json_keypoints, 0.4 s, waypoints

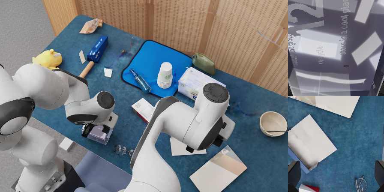R 331 -260 318, 2 0 -100, -100 2 -2, 85. L 251 205 59, -7 36 -93, -98 -19 0, 85. Camera -118 -309 1319, 43 26 -86, 52 -86 0
{"right": {"points": [329.0, -260.5, 438.3, 383.3, -261.5, 319.1, 278.4, -258.9, 317.5]}, "left": {"points": [259.3, 162.1, 170.6, 199.1, 194.9, 59.0, 302.1, 214.6, 58.5]}}

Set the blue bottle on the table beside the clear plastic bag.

{"left": {"points": [262.1, 164.2, 238.1, 201.9, 195.7, 126.1, 305.6, 211.5, 124.0]}}
